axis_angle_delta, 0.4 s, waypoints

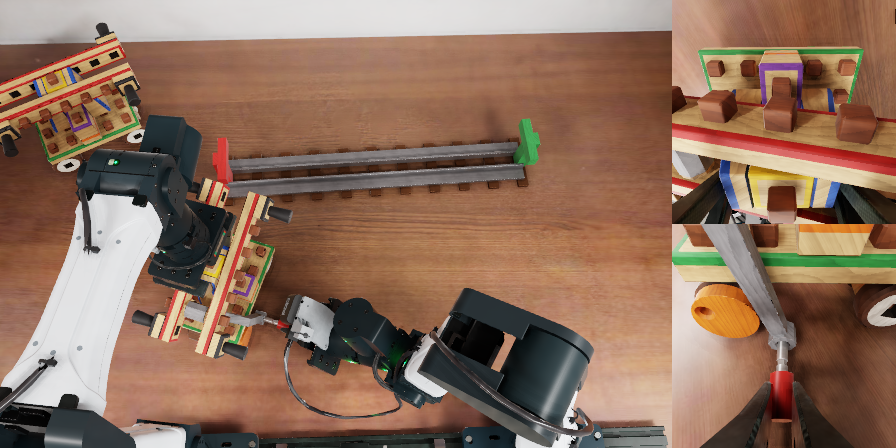R 190 102 26, 30 81 -51, 94 -35 0, 14. L 247 194 183, -5 -13 -99, 94 -33 0, 64. Camera 31 29 898, 35 0 -94, -3 -100 -1

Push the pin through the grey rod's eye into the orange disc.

right position: 0.1 1.5 0.2; rotation: 0.63 0.04 0.77 0.7; gripper: 0.0
left position: 0.0 0.3 -0.5; rotation: 0.60 0.80 0.06 1.7; gripper: 2.3
